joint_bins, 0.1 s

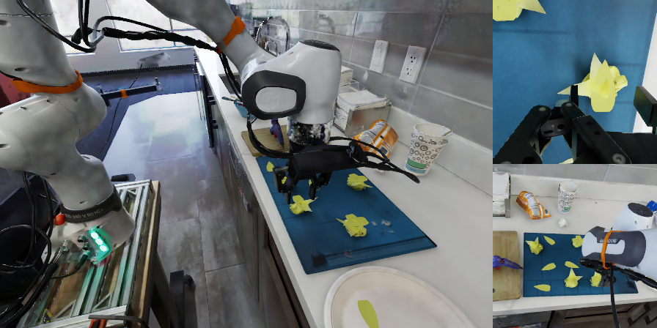R joints -20 8 7 -133 -1 141 -102, 506 -120 47, 0 1 -100, -100 2 0, 60. Camera 289 -535 451, 17 82 -55, 97 -22 -4

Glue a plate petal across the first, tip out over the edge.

127 126 127 130 129 124 126 173
